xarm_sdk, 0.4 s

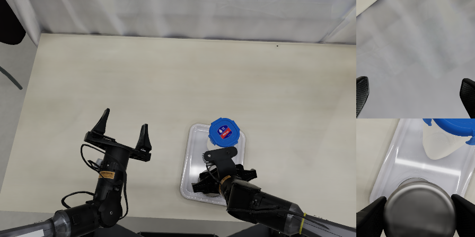R 168 -90 155, 37 10 -92, 24 -97 -1, 65. L 271 155 269, 99 -11 -13, 17 82 55, 98. Camera 52 18 912, 34 1 -94, 3 -100 0
right.set_servo_cartesian([167.6, -90.2, 155.4, -179.5, -22.4, 13.8])
right.set_gripper_position(556)
left.set_servo_cartesian([271.0, 155.3, 269.4, 103.7, 55.8, 95.1])
left.set_gripper_position(840)

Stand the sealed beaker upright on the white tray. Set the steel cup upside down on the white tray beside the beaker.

right.set_servo_cartesian([167.6, -93.5, 139.9, -180.8, -23.2, 15.3])
right.set_gripper_position(339)
left.set_servo_cartesian([272.1, 155.7, 265.7, 103.6, 55.2, 95.0])
left.set_gripper_position(850)
